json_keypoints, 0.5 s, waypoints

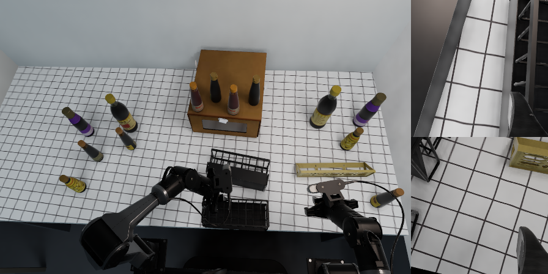R 205 -251 178, 49 14 -86, 26 -96 -1, 24. L 204 45 133, 2 -50 -87, -99 -15 7, 23. Camera -6 2 1029, 42 13 -90, 11 -99 -10
{"right": {"points": [145.7, -268.7, 281.1, 199.2, -230.4, 178.5, 210.7, -272.6, 178.0]}, "left": {"points": [201.7, 105.1, 236.6, 182.5, 42.0, 134.1, 225.0, 48.4, 131.2]}}

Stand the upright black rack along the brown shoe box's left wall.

{"right": {"points": [145.5, -268.8, 281.0, 199.2, -230.5, 178.4, 210.7, -273.0, 178.0]}, "left": {"points": [211.0, 94.1, 227.5, 191.8, 27.4, 127.2, 236.0, 30.2, 126.7]}}
